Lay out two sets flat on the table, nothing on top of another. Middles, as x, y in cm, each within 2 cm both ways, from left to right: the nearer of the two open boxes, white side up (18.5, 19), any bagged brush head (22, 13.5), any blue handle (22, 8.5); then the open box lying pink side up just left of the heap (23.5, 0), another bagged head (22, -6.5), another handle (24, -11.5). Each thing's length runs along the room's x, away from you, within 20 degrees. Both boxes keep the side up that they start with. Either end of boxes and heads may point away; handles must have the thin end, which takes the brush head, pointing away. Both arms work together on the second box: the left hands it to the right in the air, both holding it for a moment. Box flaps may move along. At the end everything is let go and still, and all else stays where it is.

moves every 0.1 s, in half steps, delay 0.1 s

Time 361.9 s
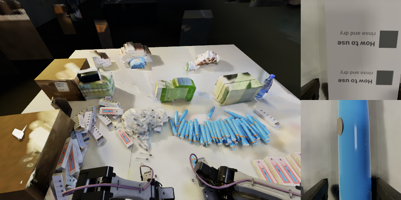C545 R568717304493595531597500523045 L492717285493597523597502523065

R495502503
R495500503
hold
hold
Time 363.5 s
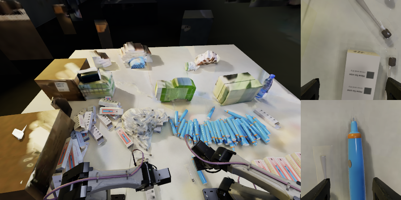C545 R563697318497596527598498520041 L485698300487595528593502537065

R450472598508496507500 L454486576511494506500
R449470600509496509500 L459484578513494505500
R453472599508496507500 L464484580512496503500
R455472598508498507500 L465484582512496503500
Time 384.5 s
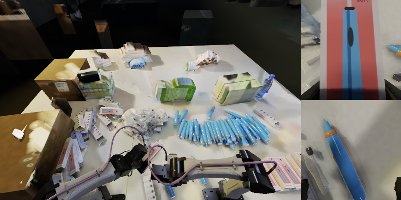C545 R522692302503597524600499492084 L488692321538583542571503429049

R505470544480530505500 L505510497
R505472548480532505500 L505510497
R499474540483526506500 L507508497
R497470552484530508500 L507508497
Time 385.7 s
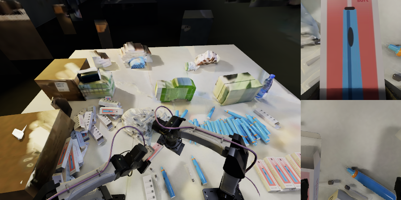C545 R522681332504600505583499445084 L489692321538583541570503429049

R440498512484532514500 L505508497
R436506505484536512500 L505508497
R439506502485530511500 L505508497
R448524497489522509500 L505508497
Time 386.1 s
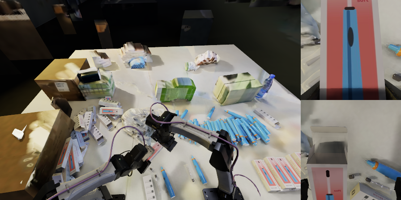C545 R513682337501600500575499433084 L489692321538583541570503429049

R466532489493514508500 L505508497
R468534488494508507500 L504506498
R465538487495504509500 L504504498
R467528491497502508500
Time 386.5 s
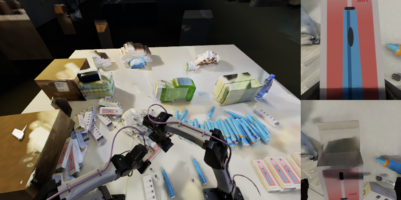C545 R509686337501600498570498428084 L489693320539583540569502428049

R473526490497502508500
R476522491497502508500
R480524490497502508500
R480522490497502508500
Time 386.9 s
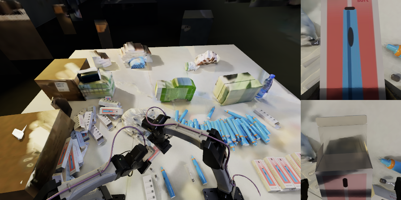C545 R508690337500600498569498428084 L489693320539583540569502428049

R478522490497500508500
R478520490497500508500
R478518490497500508500
R481514491496500506500
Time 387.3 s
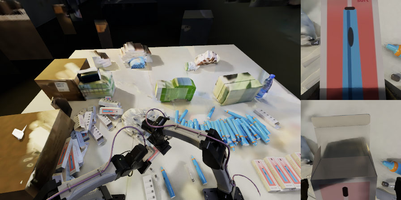C545 R508693336500600498569499428084 L489693320539583540569502428049

R482508490496500506500
R483506492496500506500
R485504491496500506500
R484504490496500506500
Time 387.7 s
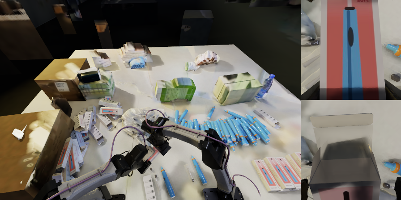C545 R507694336500600498569499428084 L489694320539583540569502428049

R484504490496500506500
R484504490496500506500
R486504489496500506500
R486504489496500506500
R489502490495500504500
R489500494495502504500
R489500494495502504500
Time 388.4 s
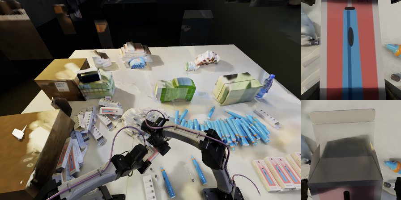C545 R507695336499600498569499428084 L489694320539583540569502428049

R490500493
R489498496
R489498496
R489498496
R489496496
R489496496
R489496496
R489496496
R489496496
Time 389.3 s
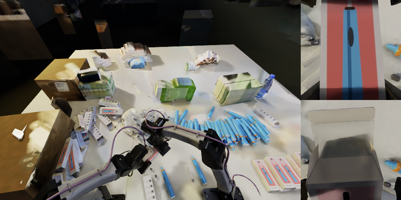C545 R506695336499600497569499428084 L489694320539583540569502428049

R492496497
R493496499
R496496500
R496496500
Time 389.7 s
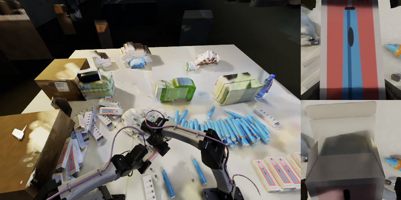C545 R506695335498600496569498427084 L489694320539583540569502428049

R496496500
R497498499501500502495
R498498501501500502495
R498498501501500502491
R498498501501498502491
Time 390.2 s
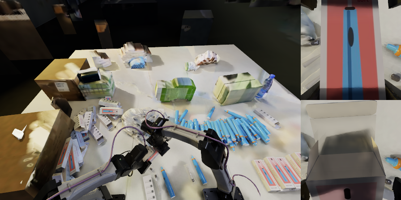C545 R506695335498600496569498427079 L489694320539583540569502428049

R497498499501498502491
R498498501501498502491
R498498501501500502491
R498498501501500502491
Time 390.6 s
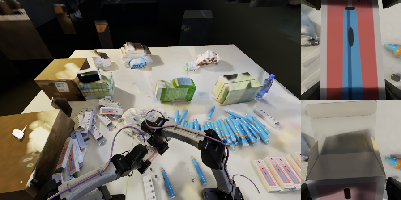C545 R506695335498600496569498427066 L489694320539583540569502428049

R498498501501500502491
R498498501501498502491
R498498501501498502491
R498498501501498502491
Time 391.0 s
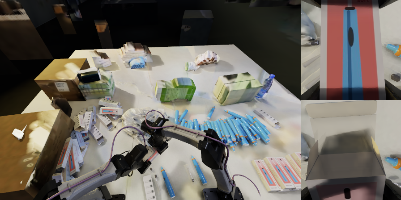C545 R506695335498600496569499427053 L489694320539583540569502428049

R498498501501500502491
R500498500501500502491
R500498500501500502495
R500498500501500502495
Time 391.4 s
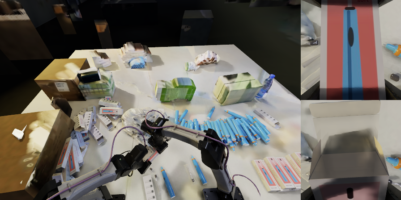C545 R505695335497600496569499427049 L490694320540583539569501428049

R500498500500500500495
R500498500501500502506
hold
hold
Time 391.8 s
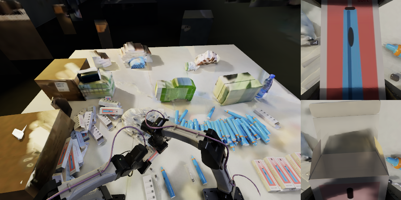C545 R505695335497600496569499427049 L490694320540583539569501428049

L500500500499500498538
L500500500500500500538
L500500500500500500523
R502496499
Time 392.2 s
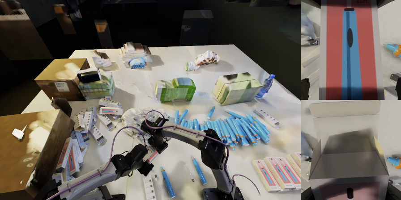C545 R505695335497600496569499427049 L490694320540583539569501428085

R500494500
R500494500
R500494500 L489482490
R500494500 L478466477
R516494510502488499500 L471444461
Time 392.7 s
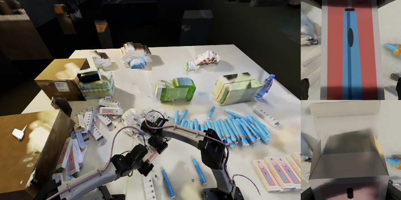C545 R505695335497600496569499427049 L489693320540583539569501428086

R533496520502478499500 L468430449498504501500
R533496518502478499500 L476444463
R546494514503470501500 L481448454492512510500
R553492509503460503500 L483454444486524517500
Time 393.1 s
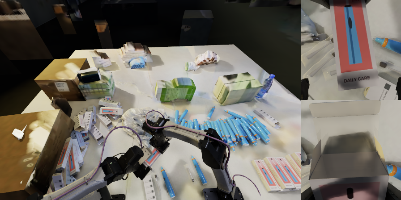C545 R508697336499600495574497433049 L486684314542582539566501425086

R544492504503466503500 L488460450487522515500
R540492497504460505500 L496458443486528517500
R541498488504454505500 L500464429484534523500
R536500488503462503500 L503470439487530519500
